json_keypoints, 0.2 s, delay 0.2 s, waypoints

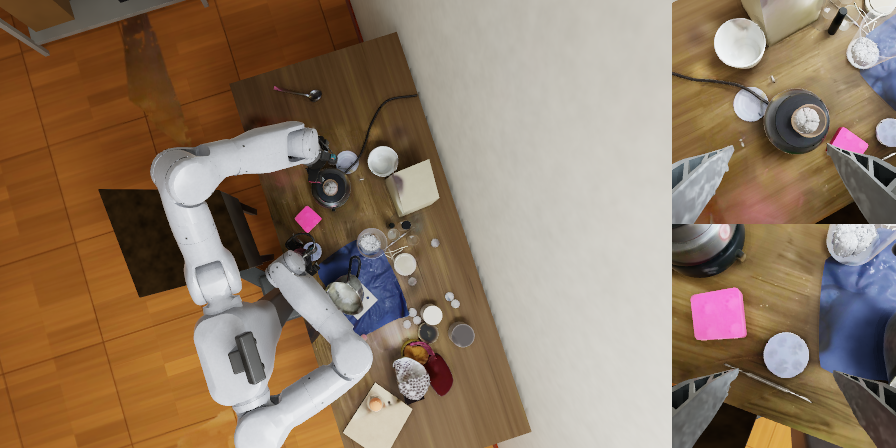R 218 179 121, 24 8 -97, 32 -95 0, 82. L 361 434 244, 23 -12 -97, -45 -89 0, 81. Camera 324 181 1450, 2 5 -100, 95 -31 0
{"right": {"points": [188.6, 169.5, 236.6, 201.3, 227.3, 120.4, 234.1, 130.5, 120.8]}, "left": {"points": [333.1, 448.1, 360.1, 337.6, 389.2, 244.0, 383.5, 479.3, 244.1]}}

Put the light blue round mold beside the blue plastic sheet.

{"done": true}
